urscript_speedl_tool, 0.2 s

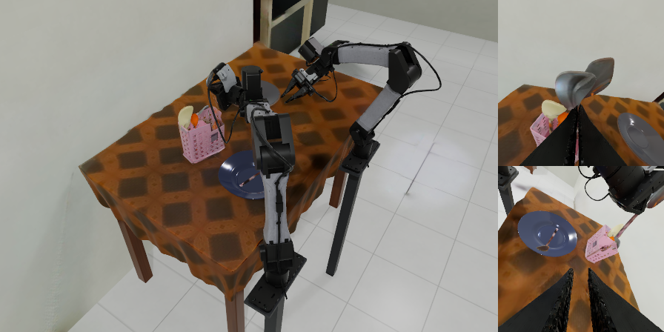R 125 764 1163, -76 46 -46, -65 -52 55, 23. L -126 693 1116, -77 13 62, 59 -21 78, 3. Camera 983, 0 68 73, 100 0 0

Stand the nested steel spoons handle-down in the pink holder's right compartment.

speedl(in_tool([0.000, 0.000, 0.000, 0.00, 0.00, 0.00]), a=5) # right
rq_move(189) # right
speedl(in_tool([-0.001, -0.001, -0.002, 0.00, 0.00, 0.00]), a=5) # left
rq_move(255) # left
